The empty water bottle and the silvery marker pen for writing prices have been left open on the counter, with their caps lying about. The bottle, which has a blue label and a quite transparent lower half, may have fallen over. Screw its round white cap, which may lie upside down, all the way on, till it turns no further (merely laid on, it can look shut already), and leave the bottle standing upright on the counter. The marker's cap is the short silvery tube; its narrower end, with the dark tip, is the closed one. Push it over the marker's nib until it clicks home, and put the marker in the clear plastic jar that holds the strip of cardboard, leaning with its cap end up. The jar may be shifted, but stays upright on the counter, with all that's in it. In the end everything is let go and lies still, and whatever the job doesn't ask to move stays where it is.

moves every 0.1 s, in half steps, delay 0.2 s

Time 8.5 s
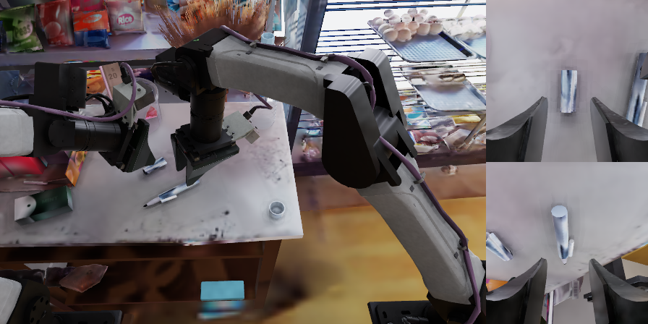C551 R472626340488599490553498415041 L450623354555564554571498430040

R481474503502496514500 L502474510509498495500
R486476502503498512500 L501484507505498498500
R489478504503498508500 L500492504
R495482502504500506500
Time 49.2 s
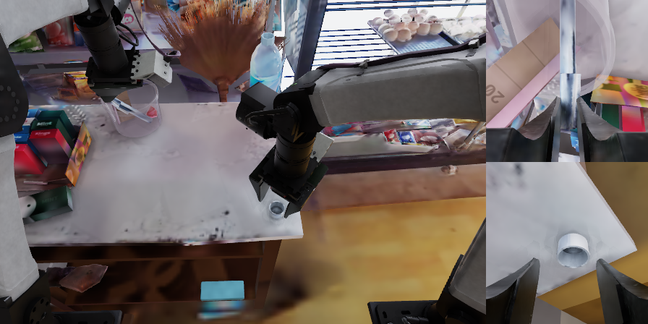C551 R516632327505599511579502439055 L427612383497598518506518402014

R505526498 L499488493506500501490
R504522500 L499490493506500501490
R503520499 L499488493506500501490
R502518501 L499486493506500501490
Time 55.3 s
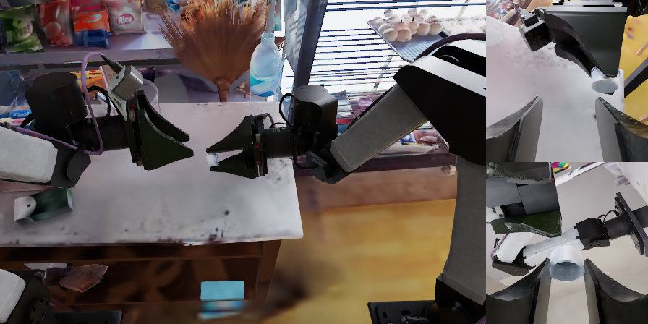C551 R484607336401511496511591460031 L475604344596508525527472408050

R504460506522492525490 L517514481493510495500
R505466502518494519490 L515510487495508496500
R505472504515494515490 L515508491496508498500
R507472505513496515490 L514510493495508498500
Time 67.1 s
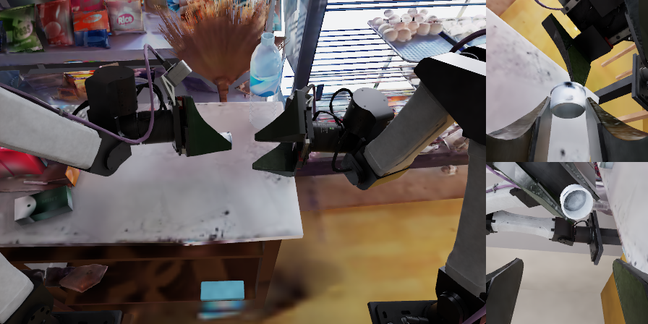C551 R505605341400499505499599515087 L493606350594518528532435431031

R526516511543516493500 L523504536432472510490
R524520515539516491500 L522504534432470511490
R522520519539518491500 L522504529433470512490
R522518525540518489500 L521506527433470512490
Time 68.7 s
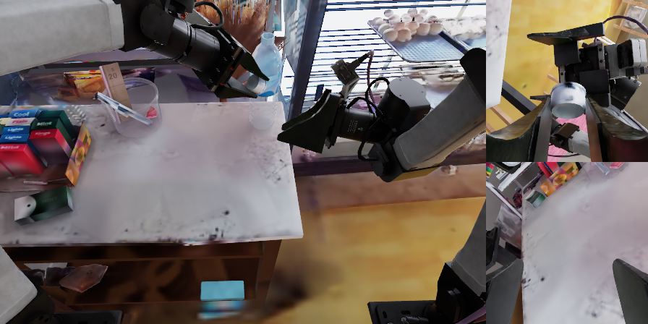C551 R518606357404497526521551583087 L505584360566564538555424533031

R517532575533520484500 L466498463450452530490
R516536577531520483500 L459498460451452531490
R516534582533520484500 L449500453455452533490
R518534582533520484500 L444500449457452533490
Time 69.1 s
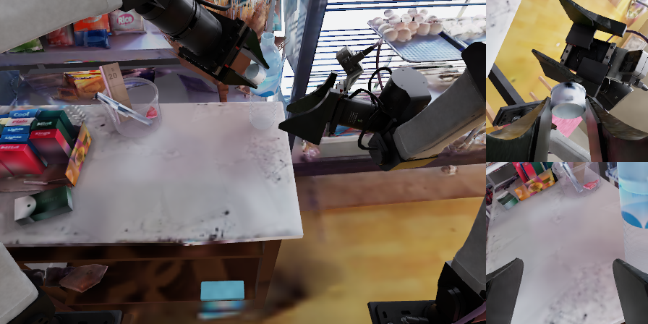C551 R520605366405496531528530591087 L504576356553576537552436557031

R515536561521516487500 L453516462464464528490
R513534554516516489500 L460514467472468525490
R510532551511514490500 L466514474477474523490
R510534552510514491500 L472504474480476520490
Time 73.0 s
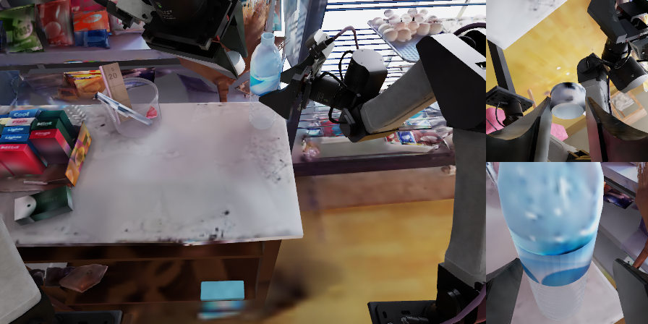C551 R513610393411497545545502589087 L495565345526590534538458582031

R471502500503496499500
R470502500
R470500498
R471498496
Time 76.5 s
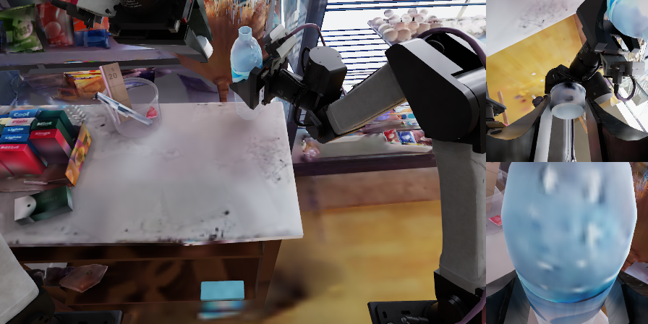C551 R494604396420494560560484578061 L480563354522590537513460591031

R461440459533534495490 L447502512494476489490
R465444456530528496490 L462508507496482489490
R468448453527522499490 L479512504497488492490
R474460456522518499490 L488518501497494492490
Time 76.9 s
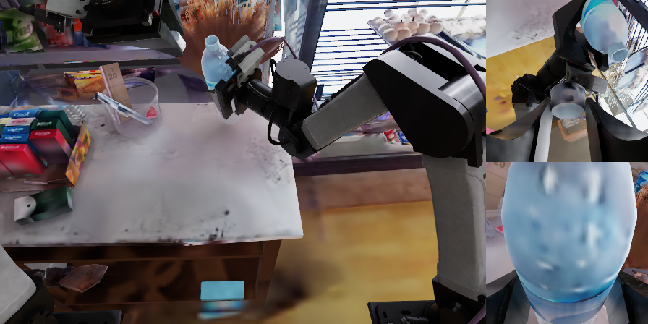C551 R483604388424494565564474572061 L472564357519591537502462593031

R485464465520514500490 L493514501497494492490
R491470470516512503490 L494510499497496492490
R496478474513510501490 L499504497499498493490
R498486475508508501490 L500502496499498493490
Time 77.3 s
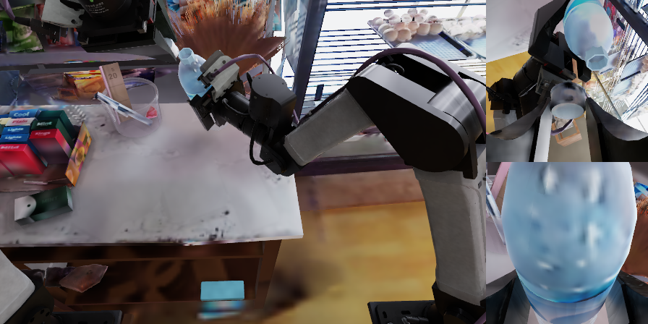C551 R474603380426491566565465568061 L469567358518592535498464593031

R497490477506506501490 L499504493499498493490
R500494480506504501490 L499502493499498493490
R501494483506504501490 L499502493499498493490
R503496484504504502490 L500500496499498493490
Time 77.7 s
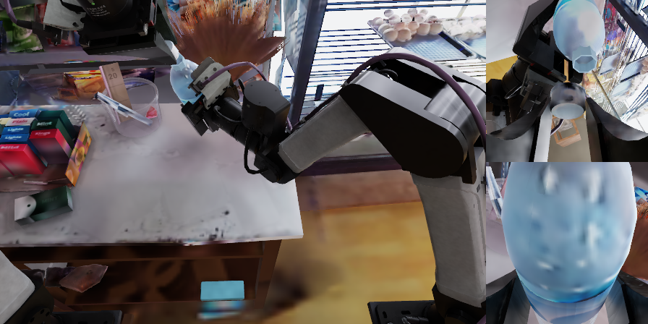C551 R472603377426490566565464567061 L469568358518592535498465594031

R501500483 L501500494499500493490
R501502483 L499502493499500493490
R503502484504504500490 L499502493499500493490
R506500487 L499500493499500493490
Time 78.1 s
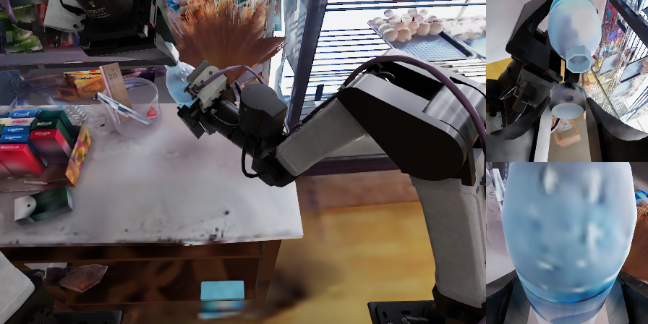C551 R470604375425490566564463567061 L469569358518592535498465594031

R510496491504506502490 L500496496499498493490
R511494496504506502490 L498496495501498494490
R511494496504506502490 L500496496
R511494494504504502490 L500498496
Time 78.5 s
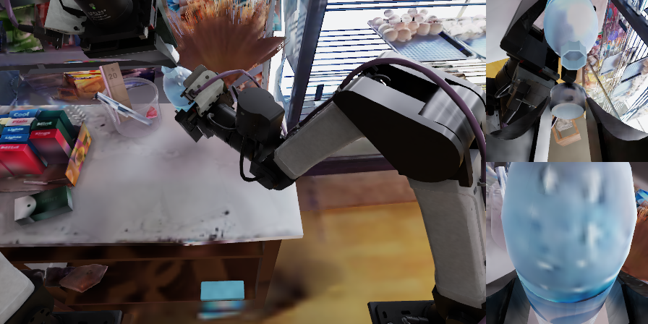C551 R469604374425491565563462567061 L469569357519592534498466594031

R511494494
R509492495
R503488497
R501486498
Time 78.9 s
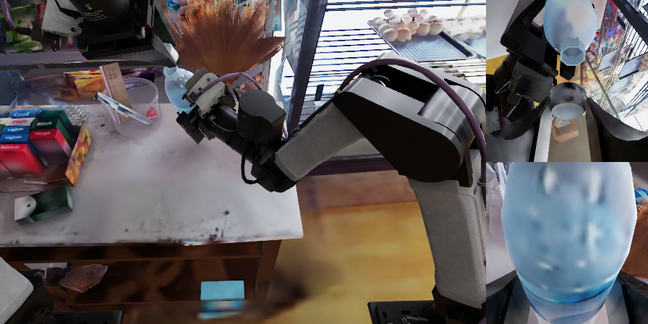C551 R470605374426491566564462567061 L469569357520592535496465594031

R501488498
R502492501
R502492501
R500492500
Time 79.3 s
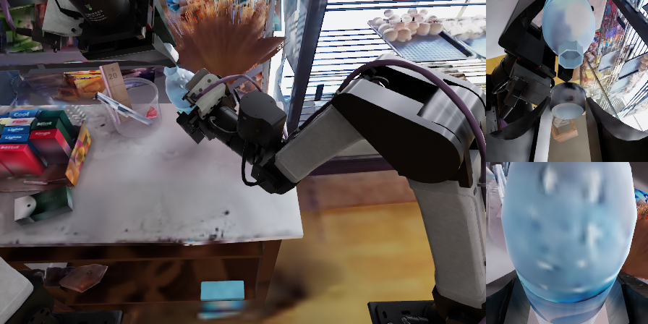C551 R471605373426490567565461566061 L469569357521591535496465594031

R500494500
R500492500
R500492500
R500494500
R500494500
R500494500
R500494500
R500494500
R500494500
R500494500
R500494500
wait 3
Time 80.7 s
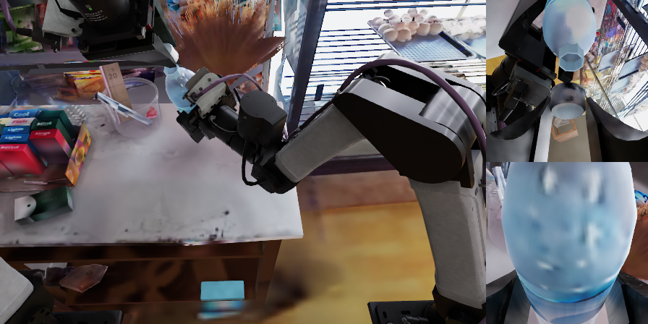C551 R471604373426489567565461565061 L469569357521592535496465594031

hold
L503504508501504498490
L503508517502506495490
L500514520500506496490
L501518518
L502520514498504499490
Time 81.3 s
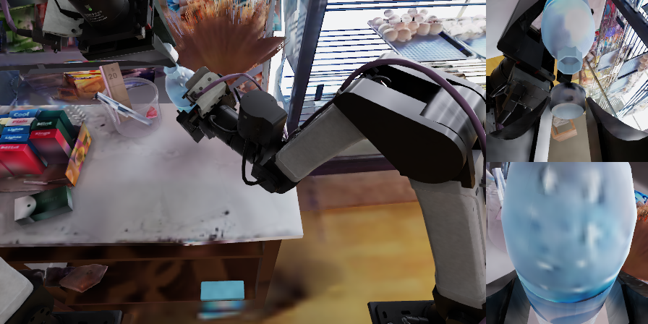C551 R471603373426489567565461565061 L469569357521591535495465594031

L501524512
L501524512
L502524510496504500490
L503524508496504500490
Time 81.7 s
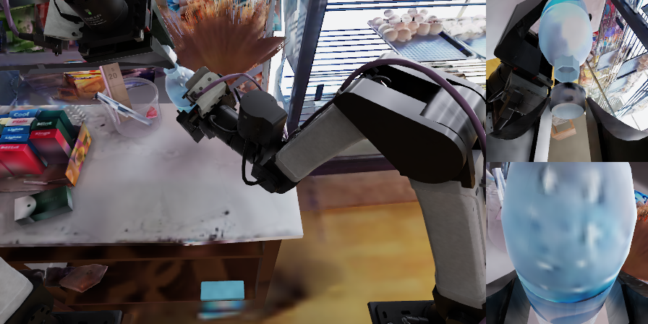C551 R471603373426489567565461565061 L468571359522591534495466594031

L506520507496506500490
L506518507497506501490
L506514507
L506514507
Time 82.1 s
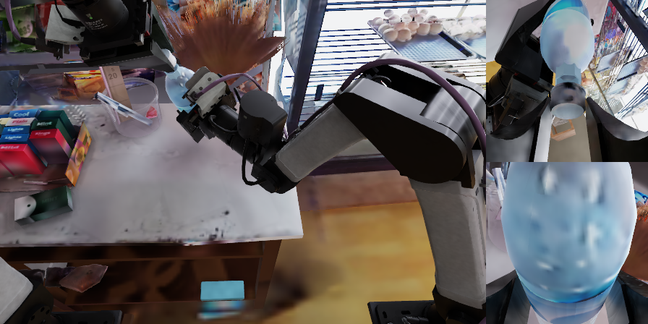C551 R471603373426489567565461565061 L468573359522592534494467594031

L507514505
L505514504
L505512504
L503510503
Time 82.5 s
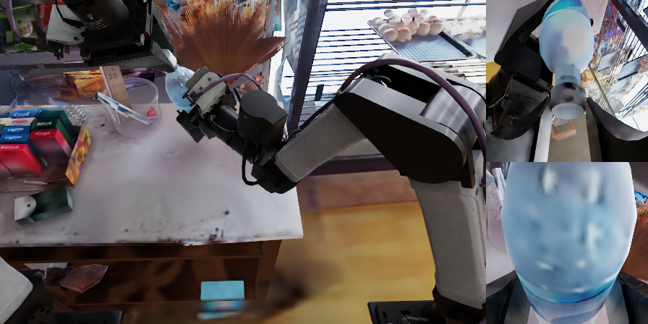C551 R471603373426489567565461565061 L468573359522592534496466594031

L503506503
hold
hold
hold
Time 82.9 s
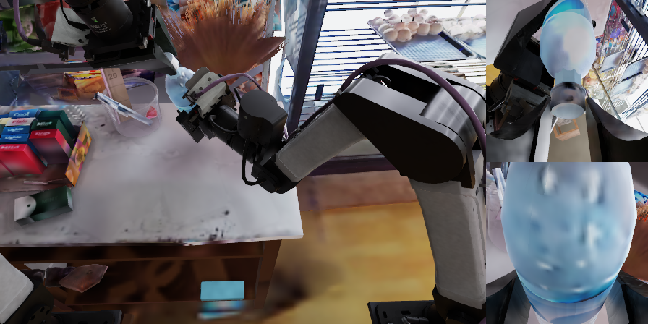C551 R471603373426489567565461565061 L468575360522592532497467595031

L500502500
L501506503
L504514506
L506522507
L507524510
L507520510
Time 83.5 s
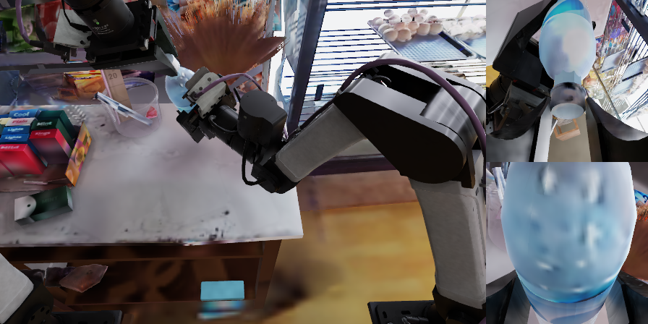C551 R471604373426489567565461565061 L469576360522592532497468595031

L508516508
L508516508
R500494500 L508516506
R498490499 L507512503509538515490
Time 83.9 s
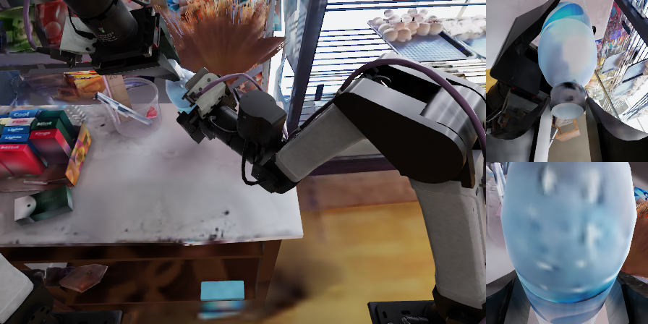C551 R471605374427491567565461565061 L469579361522592532497467595031

R496488498 L508510501518576528490
R496486498 L508510501526608540490
R495484496504498506490 L505508498527624547490
R491486491504496506490 L502508495530632550490
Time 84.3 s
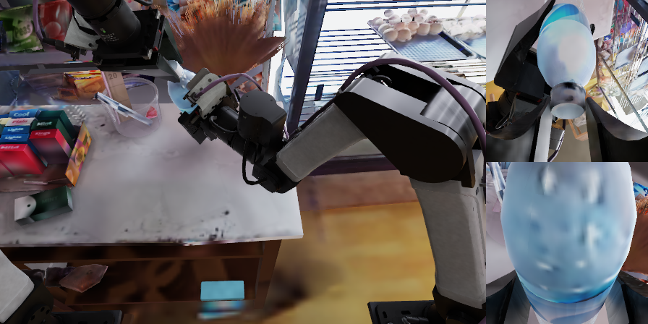C551 R472606374428492569566461565061 L469580362522592533517463591031

R491486491505496504490 L501508494532634551490
R491486491505496504490 L501508494534636552490
R491486491505496504490 L501508494533638554490
R491486491503496503490 L501508494535640555490
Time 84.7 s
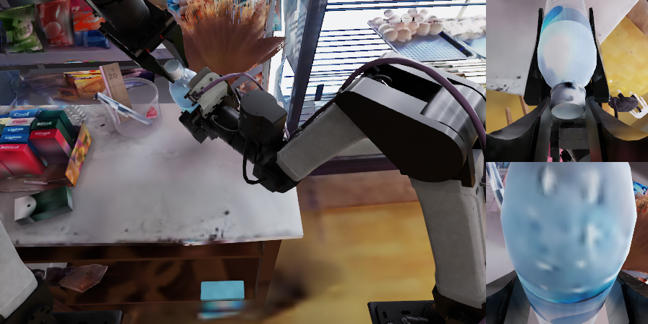C551 R472606375428492569566462565061 L470580363524591532578462550031

R492488494 L501510494535640555490
R492492494 L501510494535638555490
R495494498 L502506496535638555490
R500494500 L502506501535638555490
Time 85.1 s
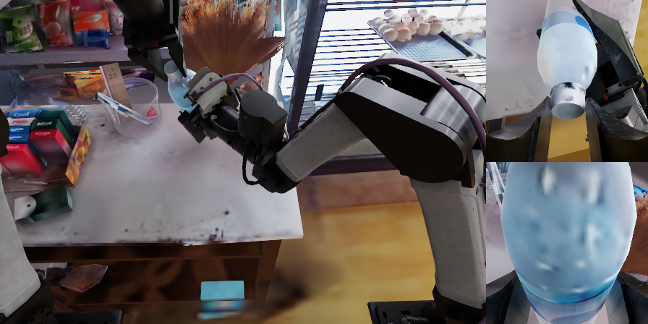C551 R471605374427491568566462565061 L470580362524592532597478492031

R499496502 L502506501533638554490
R499494502 L502506501533638554490
R501494503 L502506501535640555490
R499492502 L502504501536640553490
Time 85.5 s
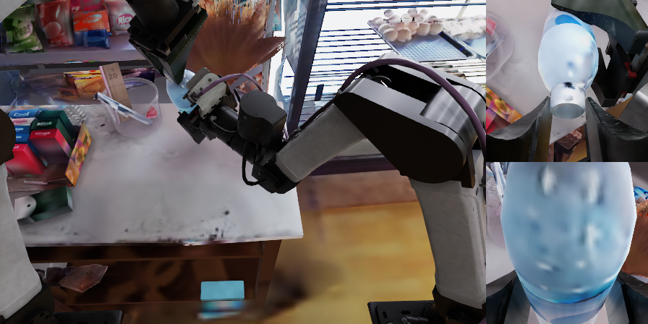C551 R471605374427491568565462566061 L469581362522592532566509426031

R501490503 L504500502536640553490
R501488503 L504500502536642553490
R499490502 L500500500500500500490
R499490502 L500500500500500500490
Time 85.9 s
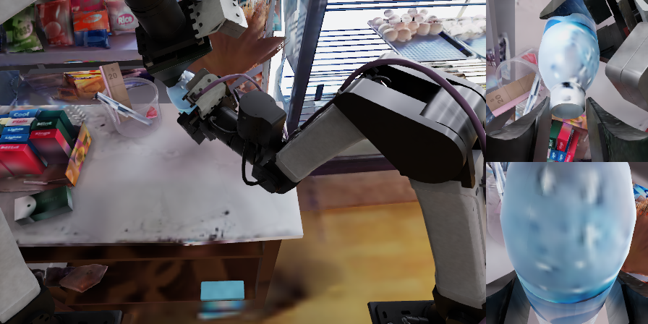C551 R471605374427492568565461565061 L469581362522592532507532405031

R499492502 L503500499497492497490
R499494502 L504502500
R499494502 L504502500
R501494503 L504502500504520506490
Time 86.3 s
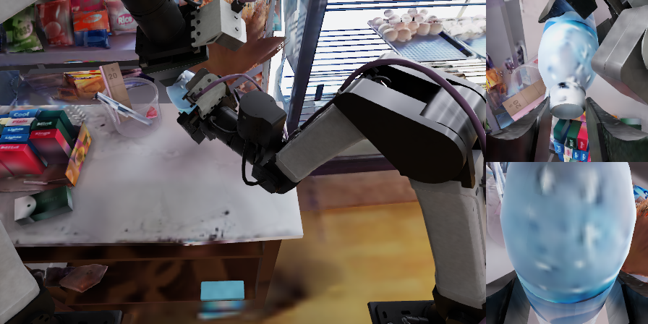C551 R471605374427491568565462565061 L469581362522592532506532405031

R499494502 L504504500510538513490
R499494502 L504504500513554519490
R499492502 L504502500516564523490
R498492499 L503502499513554521490
R498492499 L501502498510542517490
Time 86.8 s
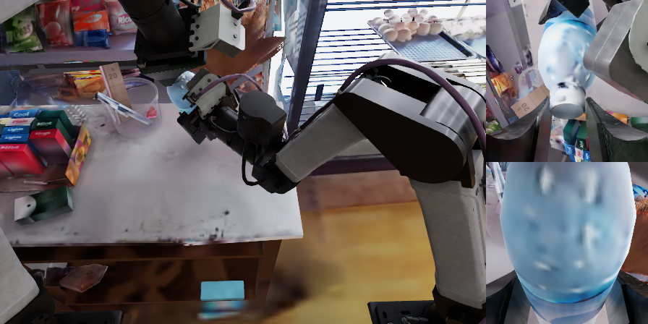C551 R471605374427492568565461565061 L469581362523592533496535406031

R498492499 L501502498507530514490
R498492499 L502502496505524513490
R498492499 L502502496504520511490
R496492498 L502502496504518511490
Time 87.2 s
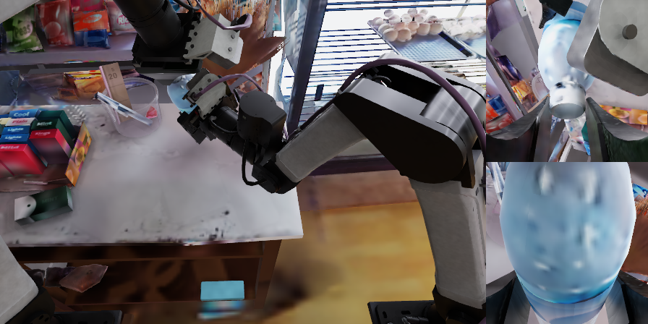C551 R471605374428492568566461565061 L468581363524592533482537409031

R496492498 L502502496502516510490
R496494498 L502502496503514508490
R496494498 L502502496503512508490
R496494498 L502502496501510507490
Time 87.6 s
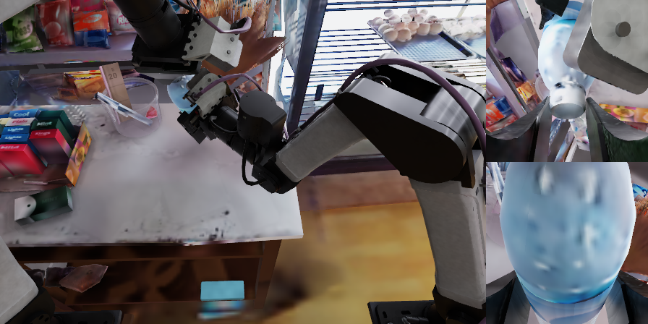C551 R472605374428491568566461565061 L469581363524592533479538410031

R496494498 L502502495501510507490
R496494498 L502502495501510507514
R496494498 L502502495501508507508
R496494498 L500502496501508507507
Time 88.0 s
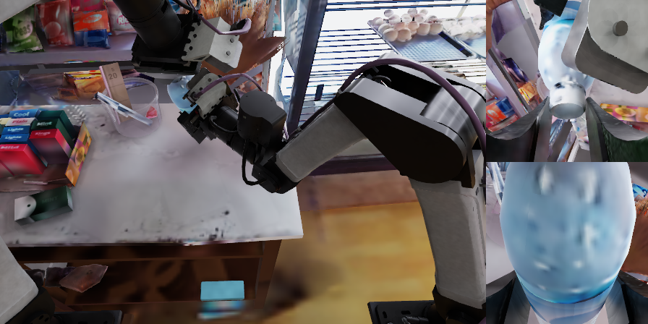C551 R471605374428491568566461565061 L469581363524592533477538410031

R505496504 L501504494
R505496504 L502504496
R505496504 L502504496
R505496504 L502504496
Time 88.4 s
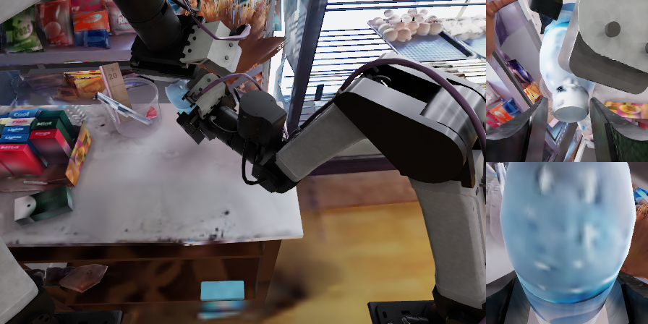C551 R470605373426491566564461567061 L468581363523592532472538412039

R505498504 L492498479494500504500
R505498504 L481494463487502510500
R505498504 L478466471492504508500
R505498504 L476436481500506504500
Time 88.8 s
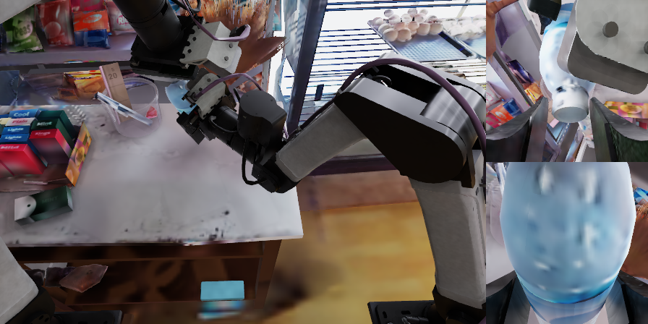C551 R470605373426491566564461567061 L468581362523592532471538412039

R510506507498506499490 L467432494504504502500
R514534508494506493490 L456446505503502503500
R513566499477512498490 L462458507501500503500
R513578490464514506490 L478462506500500500500
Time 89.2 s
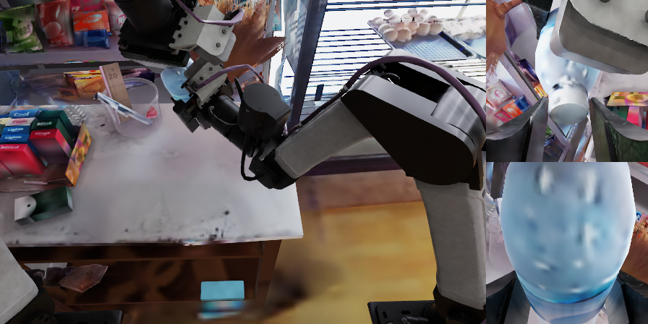C551 R469594373426479564567462564061 L466573362523591534467540415039

R503586464454514510490 L496470498501502498500
R492596440448512510490 L501476492
R491596437448510503490 L500482489499500497500
R489578436456508500490 L500484489
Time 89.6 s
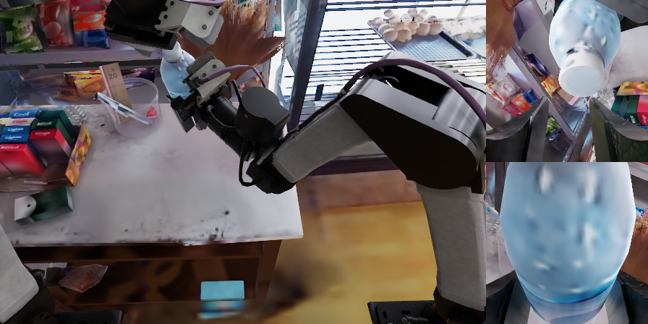C551 R467595368430478568571478566061 L464568364523590536464542417039

R489564441462506496490 L500488489
R486564437464504493490 L500488489
R490574449467504485490 L500488489
R491582450471502483490 L499488488
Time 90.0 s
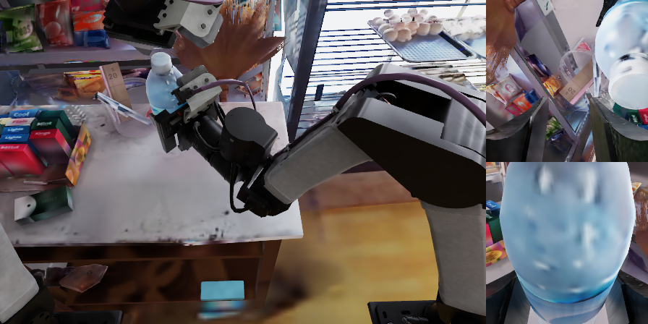C551 R461592355431478569571494570061 L464567364523590536464542417039

R495586456472502479490 L499488488
R496586459475502478490 L500490491
R502592470479502478490 L501490494
R507600484482504477490 L500496496
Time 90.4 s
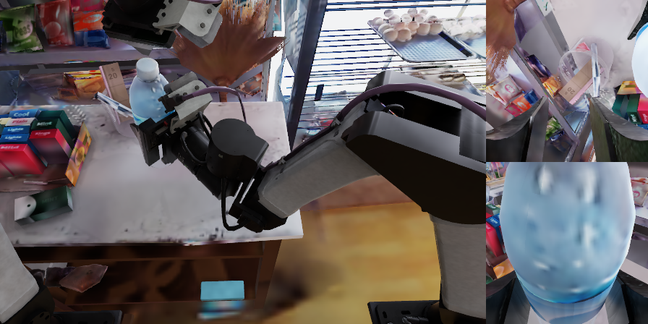C551 R456591346429479567568502573061 L464567364524590536464542417039

R514612498483506473490
R516616503484506471490
R516622503484506471490
R514626502485506469490
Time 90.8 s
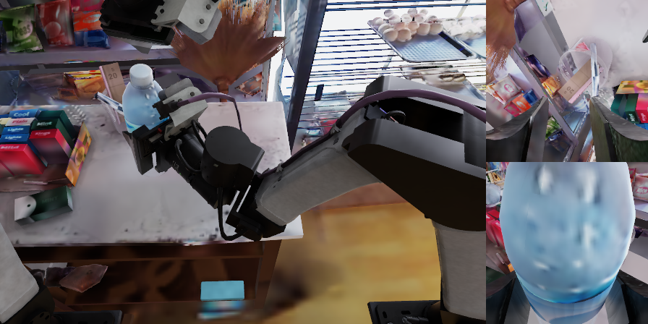C551 R455592344429480567568505573061 L464566363524590535465542416039

R514626502487506470490
R514630502485506469490
R515628500485506469490
R515630500486504468490
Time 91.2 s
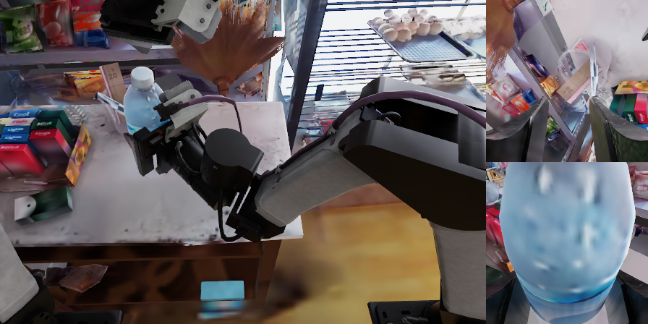C551 R455594344429480567568505573061 L464566363524590535465542416039

R515626500485504469490
R515622500487504470490
R518618499487504470490
R518614499487504470490
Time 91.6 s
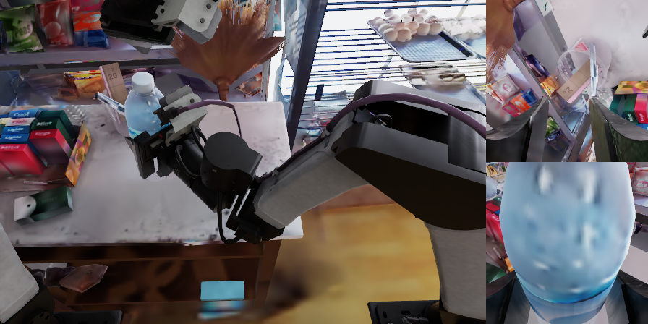C551 R455596344429481568568504573061 L464566363524590535465542416039

R516614498487504470490
R515612500487504470490
R513598501488504473490
R511568500491504481490
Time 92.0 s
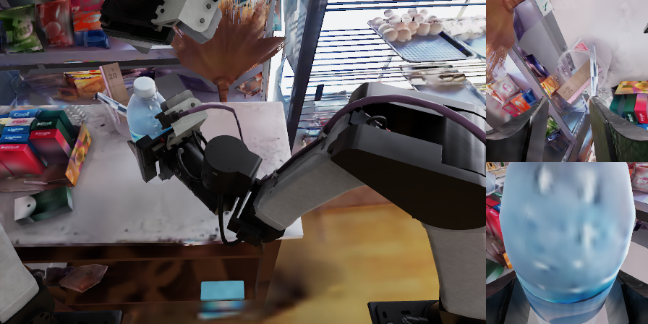C551 R456599344428484568568503573061 L464566363524590535465542416039

R506536501495502487490
R504516502496502494490
R500510500
R500508500
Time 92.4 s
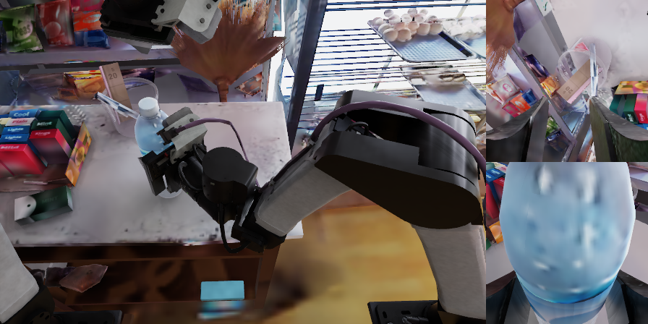C551 R457609344429493570570500572061 L464566363524590535465542416039

R500508500
R500506500
R500506500
R500506500
R500506500
R500506500
R500506500
R500506500
R500506500
R500506500
R498506499
R500506500
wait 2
R498502499501500498527
R500502500501500498527
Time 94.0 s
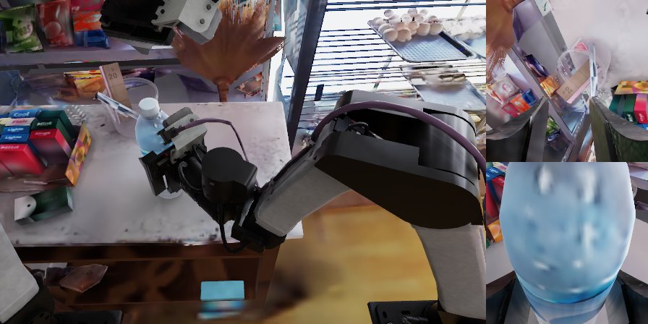C551 R457609344429493570570501571061 L463566363524590535465542416039

R500500500501500498524
R498480499505500509500
R497472501506500511500
R497472501506500511500
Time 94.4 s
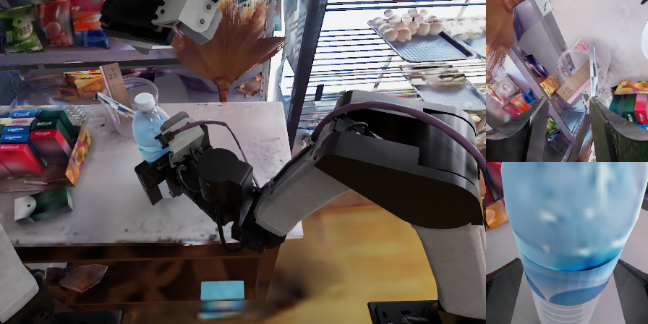C551 R458613344429500570570498571087 L464566363524590535465542416039

R497472501506500511500
R509464495507502514500
R520460489507504514500
R541468472505504509500
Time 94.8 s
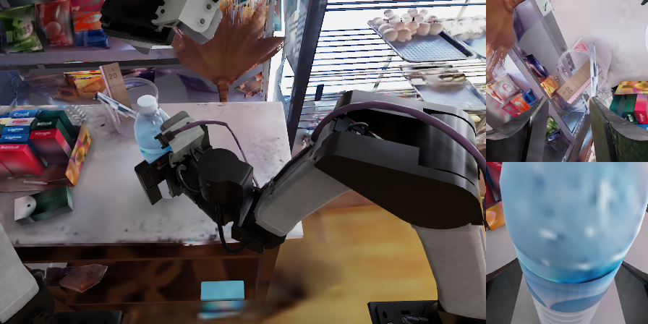C551 R458612344429498570570499571087 L464566363524590535465542416039

R554466458502504505500
R560452448503502503500
R555438450502502505500
R538442469504502506500
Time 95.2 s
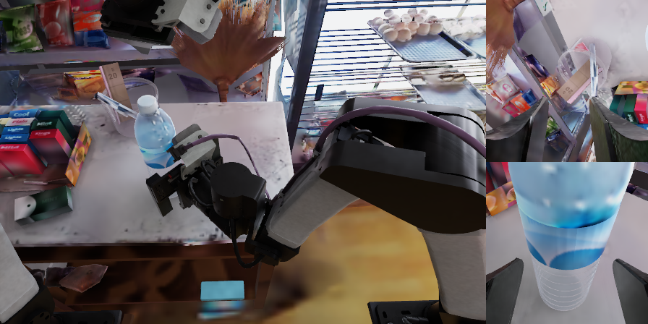C551 R465615337429501570570498571087 L464566363524590535465542416039

R535438474504502506500
R536434472504502506500
R534430471504500506500
R525430478505500509500
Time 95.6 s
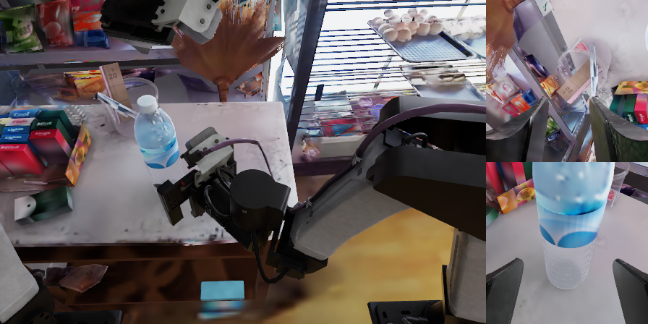C551 R471608331429498570570499571087 L464566363524590535465542416039

R517458490
R514488498
R512498499501502494500
R511498500501500494500
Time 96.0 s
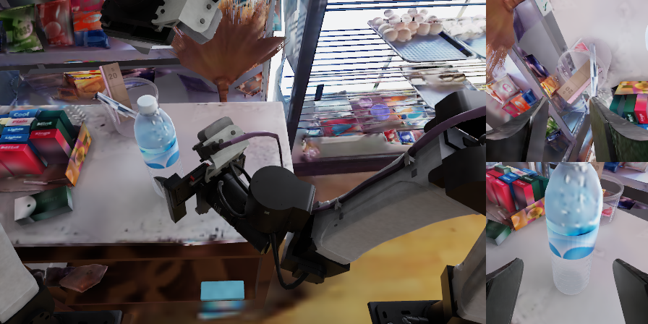C551 R472599329429492570570502572087 L464566363524590535465542416039

R511498500501500494500
R509498500
R507494499
R504496500
